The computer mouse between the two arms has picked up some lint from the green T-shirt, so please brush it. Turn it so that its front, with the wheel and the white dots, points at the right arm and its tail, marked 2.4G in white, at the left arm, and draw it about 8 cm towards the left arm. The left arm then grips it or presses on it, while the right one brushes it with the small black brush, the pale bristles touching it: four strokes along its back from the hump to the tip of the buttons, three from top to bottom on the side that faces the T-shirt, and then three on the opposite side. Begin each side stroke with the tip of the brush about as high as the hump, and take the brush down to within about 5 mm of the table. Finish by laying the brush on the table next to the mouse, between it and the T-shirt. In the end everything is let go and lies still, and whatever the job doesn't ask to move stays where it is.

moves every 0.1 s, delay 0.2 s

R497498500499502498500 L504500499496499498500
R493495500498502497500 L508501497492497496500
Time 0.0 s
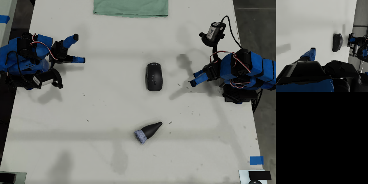C570 R550658318446583509572541556114 L468649330581559508441581498114

R489493501496505494492 L513503494485495495490
R486492502494507491492 L517506492480494494490
R483491502493509488488 L518508490476492495484
R480491502493511488492 L518509489473492495489
R480493502494510489489 L515510489473492496487
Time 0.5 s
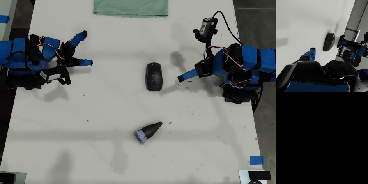C570 R544654319462592507586533539103 L476650328587549501455580461100

R481495501495509489493 L514508490473492496492
R482499501495509489490 L510510491472492497491
R482502501496509489493 L507512491472492498494
R482503501496509488490 L506515490470492498492
R481504501496510488493 L505517490468491498494
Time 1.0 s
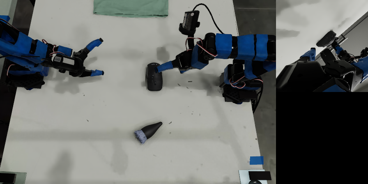C570 R535653321479598503596520519089 L482655324590542494469554422086

R482505500497509490491 L503519491470492500493
R484505500498508491494 L503518492472493500495
R488504500499505493494 L502512494480495499500
R491503499499503496500 L502508495487498500500
R495501499 L502503497494499499500
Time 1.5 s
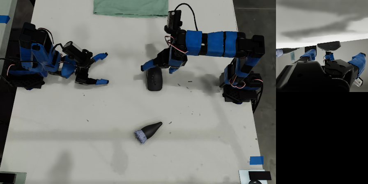C570 R527655322498600500600502501077 L484663320592536488484507401077

R497499498 L501500498
R498498498 L501498498
R499499498 L501498498
R499499498 L501498498
R499499498 L501498498
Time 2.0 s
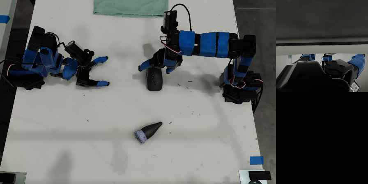C570 R526655322500600500600500499075 L484665320592536487486502401077

hold
hold
hold
hold
hold
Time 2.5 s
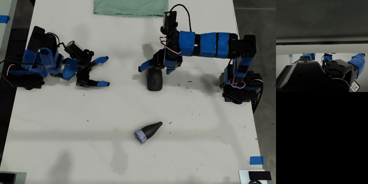C570 R526655322500600500600500500075 L484664319593535487485502401077

R500504501
R500509500
R501517500
R501523500
R501523500
R501521500
R499513500500500499482
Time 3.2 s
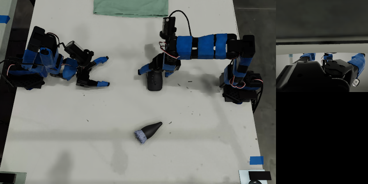C570 R526663322499600500600501500075 L484664319593535487485502401077

R498506500500500498482
R496502500500500499465
R496501500500500500474
R499501500500500499483
R501502500500500498483
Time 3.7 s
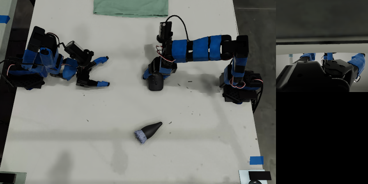C570 R524666322498600500600502500051 L484664319593535487485502401077

R502502500500500499483
R502502500
hold
R502502500
R501502500
R502501500
hold
R501500500500494499490
R500499501500487499490
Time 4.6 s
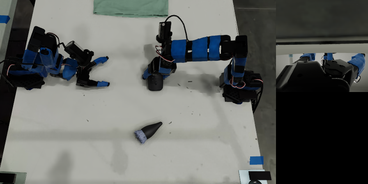C570 R524666322499600500600501500051 L484664319593535487485502401077

R499500502500474500490
R498500504500464500490
R498500505500461500490
R498499505500459500490
R497500504500458500490
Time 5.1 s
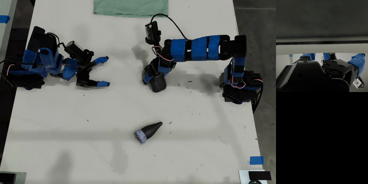C570 R523666323499600500586501551051 L484664319593535487485502401077

R496500504500458500490
R496500504500460500490
R496500504500462500490
R497500503500473500490
R498500502500484500490
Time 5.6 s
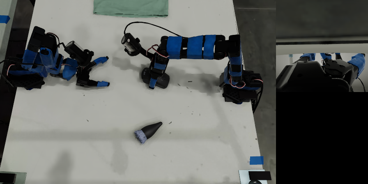C570 R522666324499600500523500597051 L484664319593535487485502401077

R499500502500493500490
R499500502
hold
hold
hold
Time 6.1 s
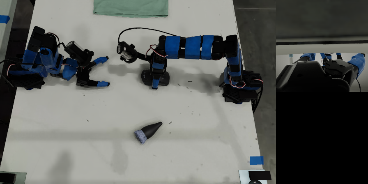C570 R521666324499600500509500600051 L484664319593535487485502401077

R499500502
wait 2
R500500502500501500514
R500499503500501500506
R500495503500501500513
R499489503500501501507
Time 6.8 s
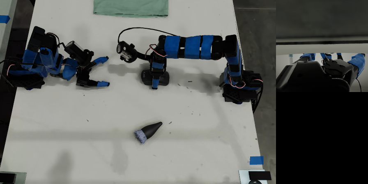C570 R522667325501600499510500599059 L484664319593535487485502401077

R497474500501503503505
R496460497501506503500
R494468492501511505500
R495484488501515506500
R496492480500522506500
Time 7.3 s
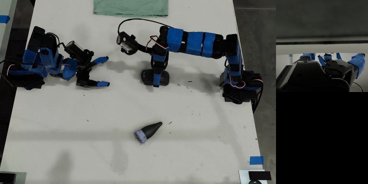C570 R522656325501600499521500598065 L484664319593535487485502401077

R496492475500529507500
R495492470498534508500
R495493467496538508500
R495495465495539508500
R495494464493539508500
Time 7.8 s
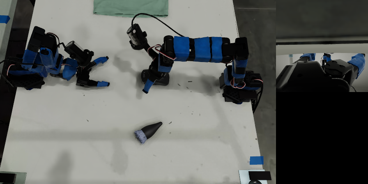C570 R521654313494600500574504567065 L484664319593535487485502401077

R496495465492537507500
R496495466491535506500
R497496468490534505500
R496497469489533504500
R496499467488534503500
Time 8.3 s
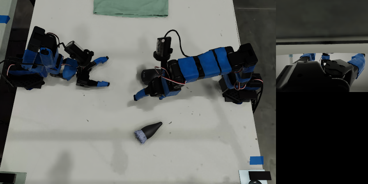C570 R519654298484599496599516498065 L484664319593535487485502401077

R496500465487536502500
R497500466487535501500
R497500467486534500500
R498500470488530499500
R498500473489526499500
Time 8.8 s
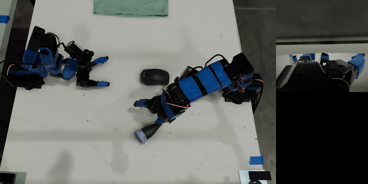C570 R516655283477597489571509431065 L484664319593535487485502401077

R499500480492518499500
R501500486494511500500
R501498492497505501500
R501497494
R501497496
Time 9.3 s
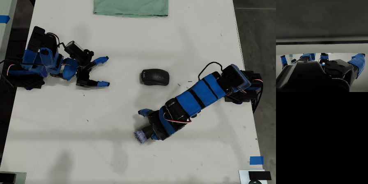C570 R515656275475596486546499411065 L484664319593535487485502401077

R501497496
R500496496
R500496496
R500497497
R501498499
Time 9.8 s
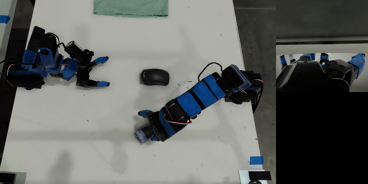C570 R515656274474595485547499412065 L484664319593535487485502401077

hold
hold
hold
hold
R500503499 L512499500
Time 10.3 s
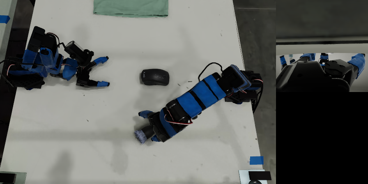C570 R515655274474595485547499412065 L484664319593535487485502401077

R500508500501500499500 L525500499
R500512500501500497500 L539498499500498499500
R499515500502500497500 L547497500499497498500
R500517501502500497496 L544496500499498498500
R500517501502500497500 L538500502
R500517501502500497495 L535501503
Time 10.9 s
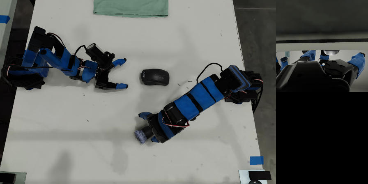C570 R515660274477596487547499412064 L503663316593533487485502401077

R500517501502500497500 L534501503500498500500
R499513501502501498494 L526501504
R499510502501500498495 L518501505
R498507504501500498480 L509502507500497500478
R497505507502500498483 L504501510500497500478
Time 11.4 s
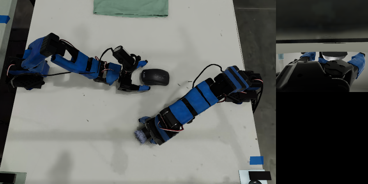C570 R515667274481597489547499412056 L518664315594533488486502401077

R497503507501501499470 L501501510500497501465
R498504507501501499479 L500501508500498501476
R500504504501500499485 L500501506500498501485
R500504504501500498485 L500500505500498500485
R500504504501500498485 L500501505500498501485
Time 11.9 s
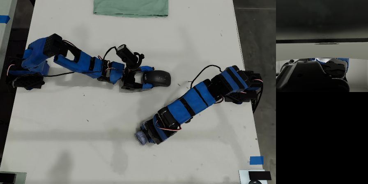C570 R514667275480597489546499411035 L519664317594533489488502401050

R500504504 L500501505
R500504504 L500501505
R500503503 L500501505
R501503503 L500500504
R501502502
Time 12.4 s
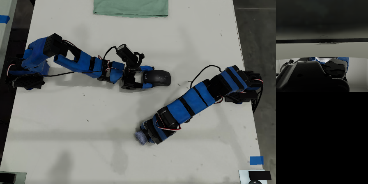C570 R513667275480597489547500412035 L519664318594533490489502401050

R501502501
R501502501
R500502501
hold
hold
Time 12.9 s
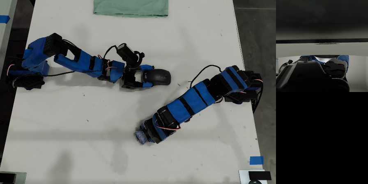C570 R514667275480597489547500412035 L519664318594533491490502401050

R500493502500499501490 L497501500
R501485503500498501490 L494500500
R500476504499496504490 L486501500
R498468503498494507490 L481502499
R497467505498489510490 L477501499
R497472507499484512490 L475501500500501500490
R498476512501477515490 L474501499
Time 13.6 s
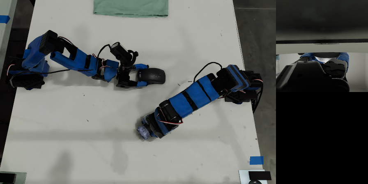C570 R516660280481598490559504419035 L511664320594533491490502401050

R499475514503471518490 L473502498
R500476518507468520490 L476502498
R499476520510465523490 L478501498
R499479523513466523490 L483502497
R500480524516466524490 L489502497
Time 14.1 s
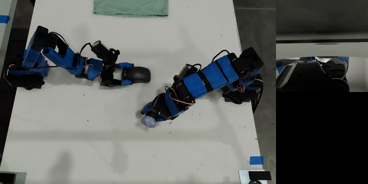C570 R517654289464592487588529463035 L501664321594533491490502401050

R500482524519469523490 L493502497
R499483523520472522490 L496502497
R499486523520477521490 L498502497
R499488522520480520490 L498501497
R500489524523482519490 L497501497
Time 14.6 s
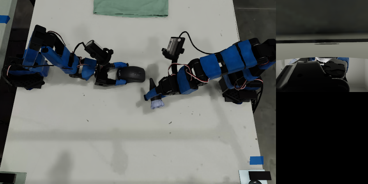C570 R518651302443581491576557531035 L498664321594533491490502401050

R500489525526483518490 L498501496
R500490527528485517490 L499501498
R500490528530486517490 L499501499
R500490528530489515490 L499501499
R500490526530491513490
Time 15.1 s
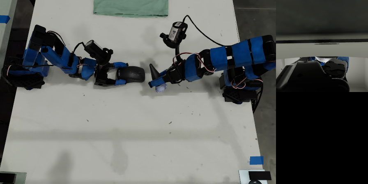C570 R519651316426567505543543579035 L498664321594533491490502401050

R500491522527493510490
R500491520524495508490
R498491514517497507490
R498491509511498506490
R498492503506498504490
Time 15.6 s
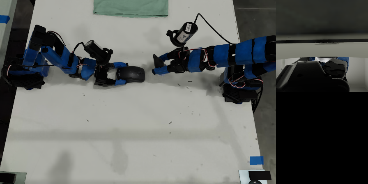C570 R521650328417552521528505596035 L498664321594533491490502401050

R497492500502499504490
R496491499501499504490
R497492499501499504490
R497492499501499504490
R496491499501499504490
R497493499501499503490
R498495499
R499496500
R499497500
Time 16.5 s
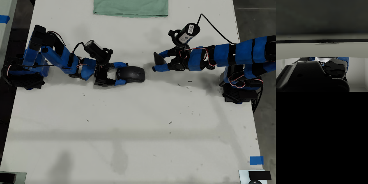C570 R521649329417550522527503596035 L498664321594533491490502401050

R499498500
hold
hold
R487499497500498500490
R475498494500495499490
R462500490499493497490
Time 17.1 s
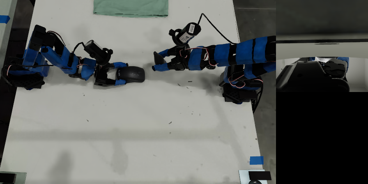C570 R518647329415547522527502596035 L498664321594533491490502401050

R454502488499493497490
R455505488500493501490
R458510490500495505490
R475516493500497502490
R491520496
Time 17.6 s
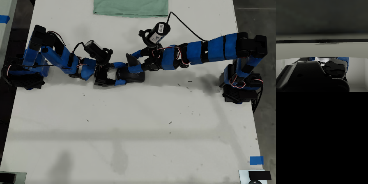C570 R495647325411543513515502599035 L498664321594533491490502401050

R502518498
R508514499
R507510498
R504508498
R503508499
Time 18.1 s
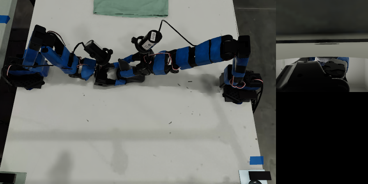C570 R494650324409540513515502599035 L498664321594533491490502401050

R503507499
R503508499499500497490
R503507499
R503507499
R502506499
R502506499
R502505499
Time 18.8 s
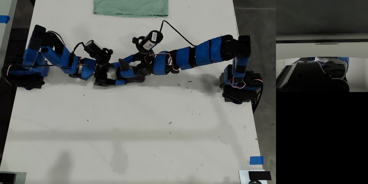C570 R494650324409539513515502599035 L498664321594533491490502401050

R502505499
R502504499
R501503499
R501503499
R501503499
R501503500
R501502499
R501502499
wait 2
R510500500
R520499500
R525502502500502500490
R527506505500503502490
R529514505500503502490
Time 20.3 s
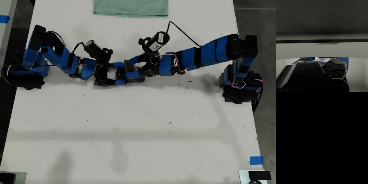C570 R501650323409539512514502599035 L498664321594533491490502401050

R529519506500504502490
R521501507500504499490
R510477507500503500490
R478455505501501508490
R455450505501499510490
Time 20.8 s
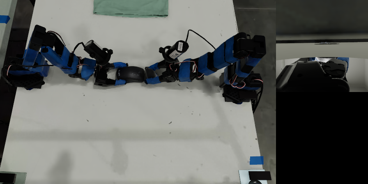C570 R516658322414549514517502599035 L498664321594533491490502401050

R445462503501498509490
R442477501501498507490
R458490500501498506490
R473496501501499508490
R493500502501500507490
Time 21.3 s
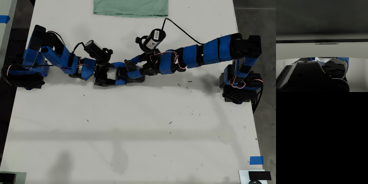C570 R495650323412546511514502599035 L498664321594533491490502401050

R505503503501501505490
R513500503
R520499503
R524503504500502500490
R527506505500503501490
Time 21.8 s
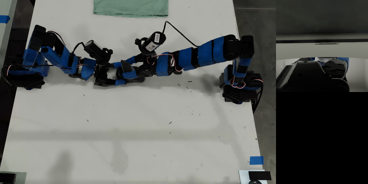C570 R499650323409539512514502599035 L498664321594533491490502401050

R529513506500504502490
R529518507500504502490
R520500508500504500490
R509476507500503501490
R479455505501501508490
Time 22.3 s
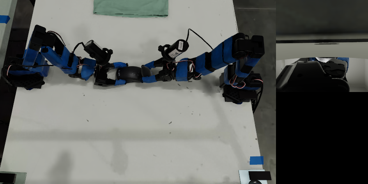C570 R514660322413547513516502599035 L498664321594533491490502401050

R455450505501499510490
R444461504501498510490
R442477501501498507490
R458490500501498506490
R473496501501499508490
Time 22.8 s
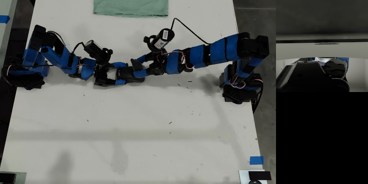C570 R500650324414549512515502599035 L498664321594533491490502401050

R492500502501500507490
R504503503500501505490
R513501503
R520499503500502500490
R525503504500502500490
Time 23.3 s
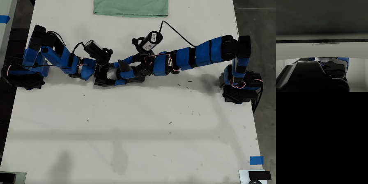C570 R496650323409539512514503599035 L498664321594533491490502401050

R527506505500503502490
R528513506500504502490
R528518507501504502490
R520499508500504500490
R510476507500503501490
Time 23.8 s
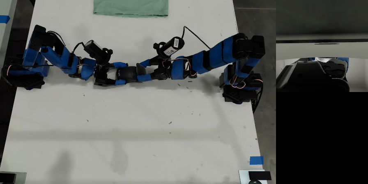C570 R512658322410542513516503599035 L498664321594533491490502401050

R479454505501501508490
R456450505501499510490
R444461503502498510490
R442478501501498507490
R459491500501498506490
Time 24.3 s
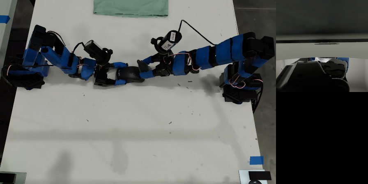C570 R504650324413547513516503599035 L498664321594533491490502401050

R473496501501499507490
R492500502501500506490
R504502503501501505490
R513500503500502503490
R520499503
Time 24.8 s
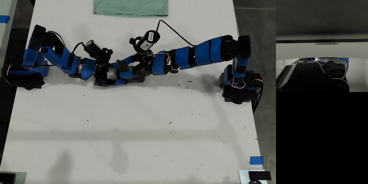C570 R495650323409540512514503599035 L498664321594533491490502401050

R525503504500502501490
R527506505501503502490
R528513507500504502490
R529518507500504502490
R520500508500504501490
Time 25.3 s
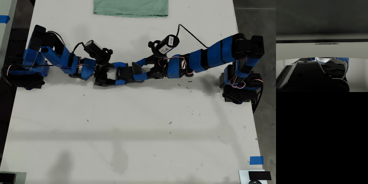C570 R507653322408537512514503599035 L498664321594533491490502401050

R509480509500504501490
R490460516502506508490
R479456523502507511490
R481464520501507512490
R486472514499506512490
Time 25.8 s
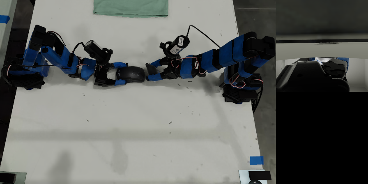C570 R514655326415549518522503598035 L498664321594533491490502401050

R490479509500504510490
R491480507501502509490
R492480506502502509490
R492480506502502509490
R491480506501502509490
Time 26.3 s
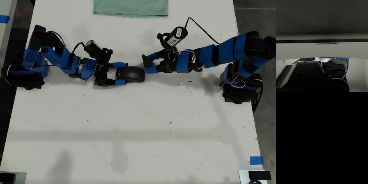C570 R512652328413546520525504597035 L498664321594533491490502401050

R492481506501502509490
R495487504501501506490
R497491502501501504490
R497494501
R499497502
hold
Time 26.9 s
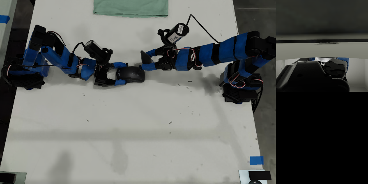C570 R511648330411541522526505597035 L498664321594533491490502401050

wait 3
R487499500498500501490
R475498501497500503490
R474504500498499502490
R478510499498499501490
R490516497498499500490
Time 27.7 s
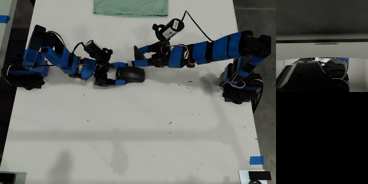C570 R502647332410537522527509596035 L498664321594533491490502401050

R501522497498500499490
R505521502493504501490
R506520507488507502490
R506522506488506501490
R506525504489505499490
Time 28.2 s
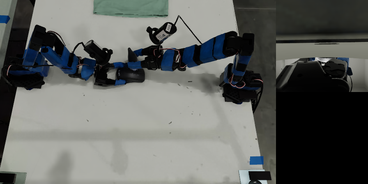C570 R500652333407530524531523592035 L498664321594533491490502401050

R507526500492503496490
R506524497496500495490
R505517501498501496490
R504512506498502495490 L500499502
R500495510503502497490
